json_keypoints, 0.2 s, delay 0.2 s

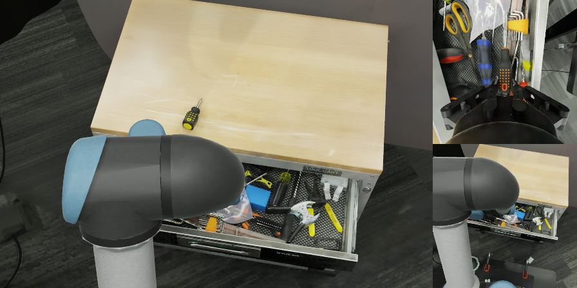R 450 236 -67, 0 0 -100, -100 2 0, 29. Camera -178 -24 1294, 51 10 -86, 19 -98 0
{"arm": {"points": [450.3, 236.5, 53.2, 474.6, 235.5, -66.8, 426.0, 236.4, -66.8]}}

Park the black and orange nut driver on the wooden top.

{"arm": {"points": [461.2, 270.2, 119.5, 471.2, 264.1, -0.3, 451.0, 264.3, -0.3]}}
